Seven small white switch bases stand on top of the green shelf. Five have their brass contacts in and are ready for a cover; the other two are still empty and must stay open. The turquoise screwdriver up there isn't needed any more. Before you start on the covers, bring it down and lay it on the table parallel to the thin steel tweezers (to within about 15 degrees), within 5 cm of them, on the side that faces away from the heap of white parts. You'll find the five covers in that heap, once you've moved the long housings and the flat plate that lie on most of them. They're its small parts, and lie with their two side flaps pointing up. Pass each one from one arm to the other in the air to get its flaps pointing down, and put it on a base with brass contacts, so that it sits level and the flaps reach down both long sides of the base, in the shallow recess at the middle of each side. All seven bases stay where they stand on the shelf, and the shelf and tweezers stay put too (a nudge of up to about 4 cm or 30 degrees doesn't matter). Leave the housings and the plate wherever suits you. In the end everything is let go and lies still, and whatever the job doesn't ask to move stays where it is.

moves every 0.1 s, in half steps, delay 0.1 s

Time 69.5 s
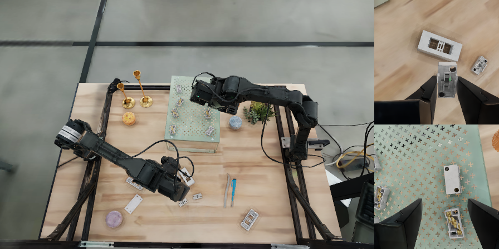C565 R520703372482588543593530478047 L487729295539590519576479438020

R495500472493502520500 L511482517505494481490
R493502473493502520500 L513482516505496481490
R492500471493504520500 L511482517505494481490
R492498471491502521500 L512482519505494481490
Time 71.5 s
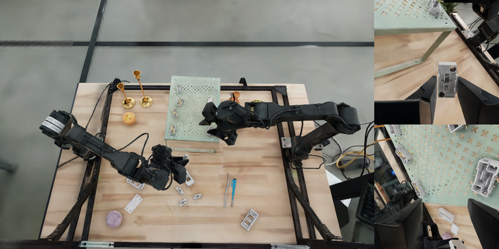C565 R514703343430569516558569456047 L499713313579543544561445443020

R493498473486496514500 L509482518505496481490
R494500470486496514500 L510480515505496481490
R495500472487496516500 L511482517506494483490
R494500474486496514500 L509482518506494483490
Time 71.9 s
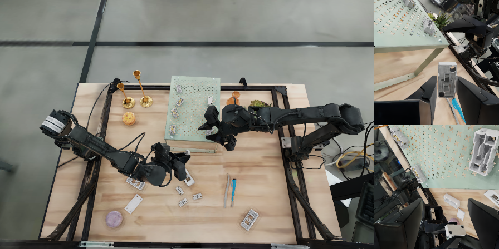C565 R513703337422563508552570451047 L501709316583530548555440442020

R497500482493498509500 L506488510504496488490
R497498482493498509500 L506490509504496490490
R497498482493496509500 L506490510504496488490
R495500483490496508500 L506488510504498488490
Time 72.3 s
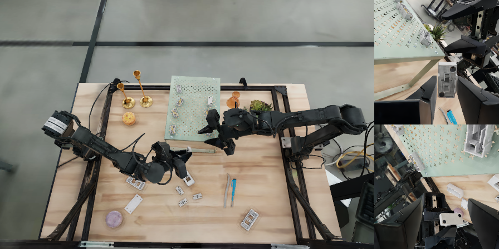C565 R512703333418557503547571448047 L502707318583521551552437442020

R497500488493498505500 L503492507501498493490
R498492486492498507500 L504488509503496490490
R496486480489496511500 L507484512505496485490
R495484476486494514500 L509482516505494481490
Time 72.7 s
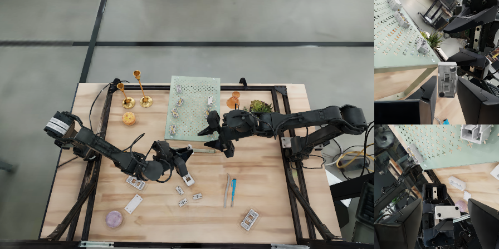C565 R511702331415553499544570445047 L504705320584514553548435442020

R495484476486492514500 L508482514505494481490
R498488479489494511500 L506484510504496483490
R497486482490494508500 L505486511506496487490
R498494490495496504500 L503494507504498494490
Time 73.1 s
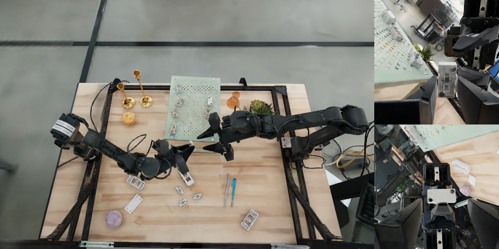C565 R510699326411545491541569440047 L505702323583502556542431441020

L501498502
L500500500
hold
hold
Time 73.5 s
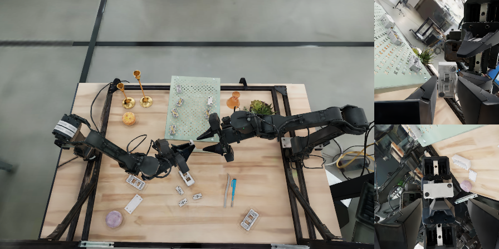C565 R510699325411543489541568440047 L505701324583500556541432440020

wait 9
R496500500
R492502501501502502500
R484502502504500505500
R478504505505500507500
R477506503
R477504501
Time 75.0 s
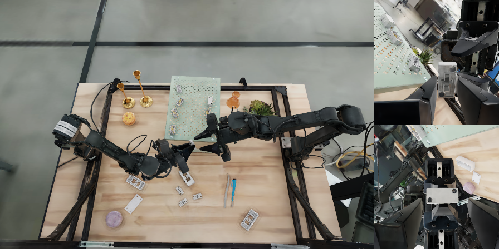C565 R507700326409541490539571441047 L505701324583500556541432440020

R480504498
R485506500
R491504499
R495502498
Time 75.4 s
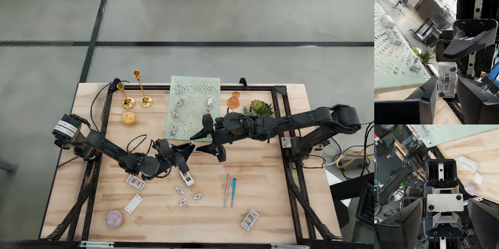C565 R503701326409541490538571441047 L505701324583500556541432440020

hold
hold
R500500500503500501460
R500498500503500501460
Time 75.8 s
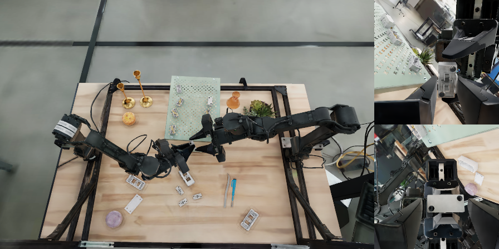C565 R503701326409541490538571441042 L505701324583500556541432440020

R500502500500500500464
R500498500500500500465
R500500500500500500465 L500500500500500500514
L500500500500500500511
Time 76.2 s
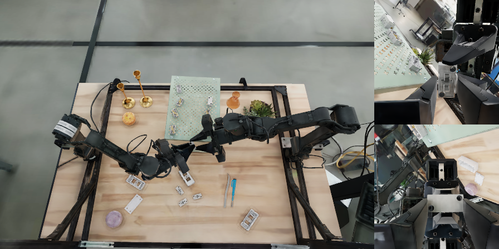C565 R503701326409541490538571441036 L505701324583500556541432440020

L502500499500500500509
hold
R503500501 L497500499
L494502496
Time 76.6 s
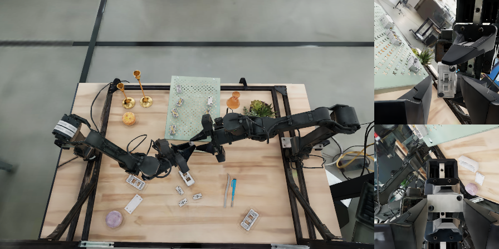C565 R503701326409540490538572441036 L505701324583500556541431440030

R504502505 L488502492
R506496504 L485500489
R509498507502500499490 L480500487
R509498507504498498490 L479502485499500503500
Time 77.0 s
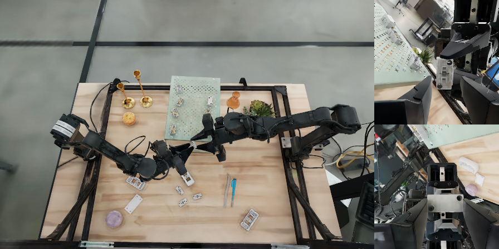C565 R504701326409540491538572441036 L503701322583500556541432440030

R505496513514494497490 L483510485497502508500
R502496516519492494490 L488516486497504514500
R498494522527488491490 L491520484497508519500
R495494524532486489490 L495522483496510521500
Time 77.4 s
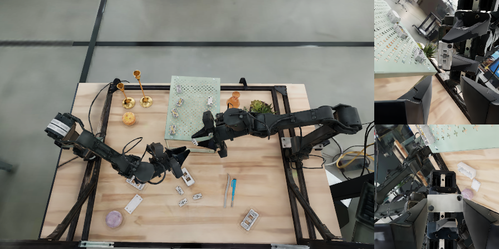C565 R504700329411544491542576450036 L500703319583506555544433440030

R493494525535484490490 L497526482495510524500
R493494526535486490490 L495524483495508524500
R493498526534486488490 L496522484495508524500
R493498526534486488490 L497526482495508524500
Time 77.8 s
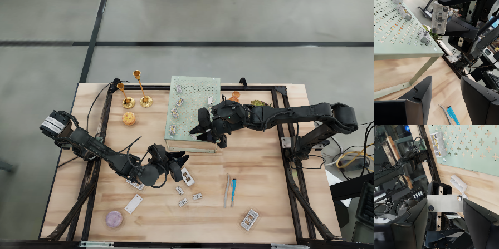C565 R503698335415552494552581474036 L499708315585522549551439439030

R493498526535486490490 L497526482495508524509
R493498526533486491490 L495524483495508524509
R494500528532486489490 L495524483495510524512
R494502528532486489490 L495524483496510523507
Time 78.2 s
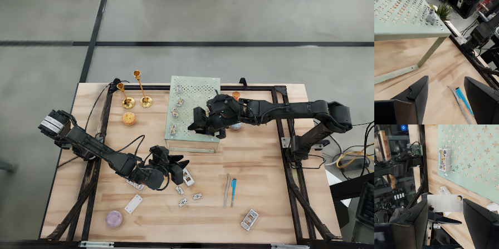C565 R501698340419559498559580499036 L498713312582538543557445439039

R494504528530488490490 L495524483496510523507
R492502529529488491490 L495526483495508524500
R494502528529488491490 L496528484495508524500
R494502528529488492490 L495526483495508524500
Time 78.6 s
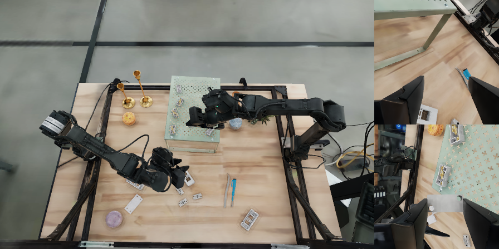C565 R500698345424565504564574521036 L497718308577552536561453437046

R494504528529490492490 L497524482495510524500
R494506528527490491490 L495524483495510524500
R495504530527490491490 L495524483495510524500
R497506529527488491490 L495526483497508525500
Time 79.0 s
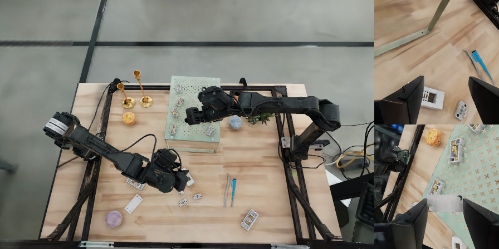C565 R499699351427567511565565539036 L496723305569566529565461435047

R496506528527490491490 L494526481497508525500
R494508528525490492490 L495524483495510524500
R495508526525490492490 L496526484495510524500
R496506528525490492490 L496526484495508524500
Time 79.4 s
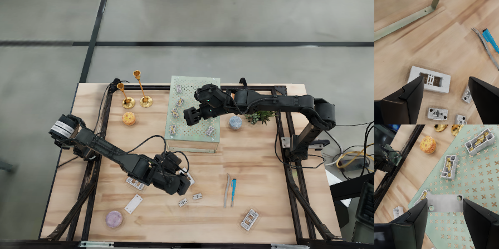C565 R497700356430569518565552555036 L495728302559577523567470432047

R494506528523490493490 L494526485497508525500
R494508528523490493490 L493524483495508524500
R496508528523490493490 L494524481495510524500
R495508526523490493490 L495524483495510524500
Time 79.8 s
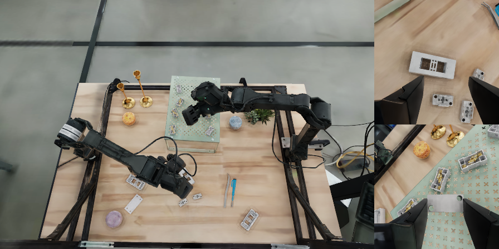C565 R496701361432569524563539567036 L493732298546587517567478429047

R496508528523492493490 L495524483496510523500
R496510528523492493490 L493526483496508523500
R498504516514494497490 L496516491497504514500
R498506516512494497490 L496514491497506514500
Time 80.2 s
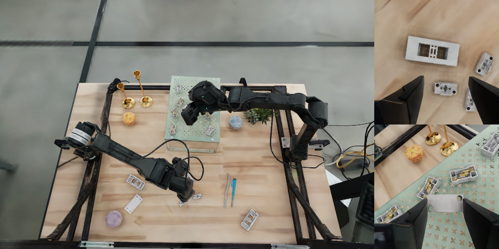C565 R495703366433568530560525576035 L492737295533594512566486426047

R496508517513494495490 L497516488498506516500
R498508516513494495490 L497514488498506516500
R498506516514496497490 L496514491497504514500
R498504516514496497490 L496514491496506512500
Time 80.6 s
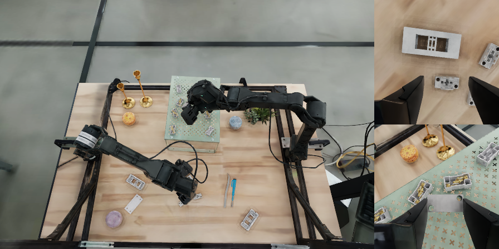C565 R495704369434567533557517580035 L491740293524597509564491424047

R499506513511494495490 L497514493496506512500
R499502513509496496490 L497510493498504512500
R497502510507496497490 L498510490498504512500
R497502510508498499490 L497512493499504509500
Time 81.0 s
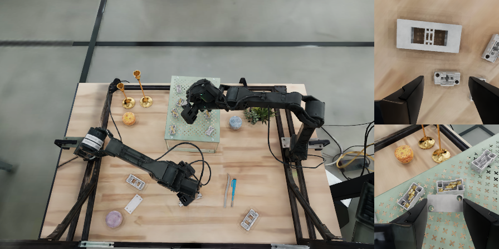C565 R494705372435567536555510583035 L491742292516598507563495422047

R499504507508498499490 L498510494499502509500
R499502509506498498490 L498510494499502509500
R499502507506496498490 L498508494499502507500
R498502505 L498508494499504507500
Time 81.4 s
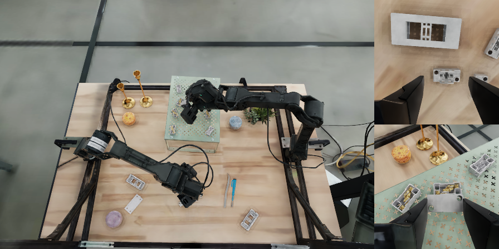C565 R494705373435565538554505584035 L490744290510599506561498421047

R500502506504500498490 L498506496499504507500
R501504502 L498508494497504508500
R499502503504498498490 L498508494499502507500
R499500503 L498508494499502509500
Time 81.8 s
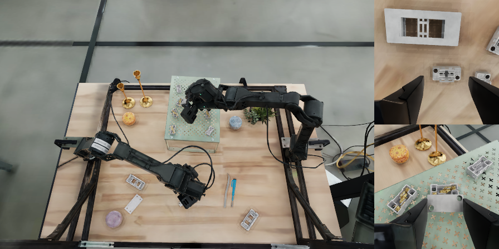C565 R494706374435565539553503585035 L490745289506600504560500420047

R500502504 L498506494499502509500
L498508494499502507500
L498508494499504507500
L498504496
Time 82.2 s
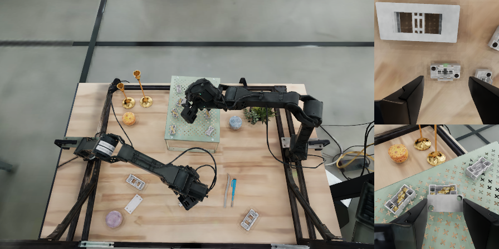C565 R494706374435565539552501585035 L490746288500600503559502419047

hold
hold
hold
hold
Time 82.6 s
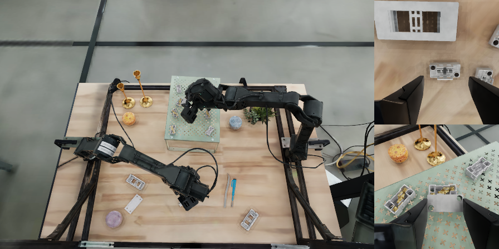C565 R494706374435565539552501585035 L489747288499600503557503418047

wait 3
R494502502503500501490 L500506500
R491502504 L501510502500498500500
R491504506 L500518500
R491504506 L500518500500496500500
R491504504503498501490 L498518501
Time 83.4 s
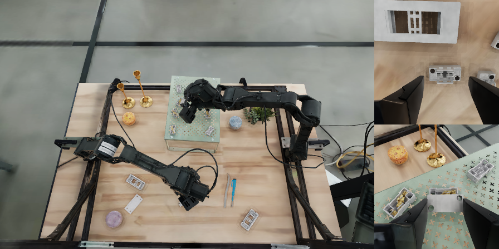C565 R492707375435564540553501585035 L489749288499600502558503419047

R493502505 L500510500
R494502502 L500510500
R493502505 L500512500
R493504505 L498512501
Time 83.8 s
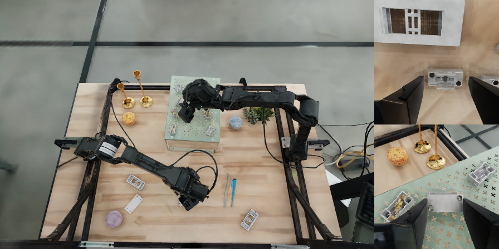C565 R491707376434564540552500585035 L489751288499600502559503420047

R495502504 L498508501500498500500
R497506503 L498506501
R494504502 L500506500
R496506500 L498504501
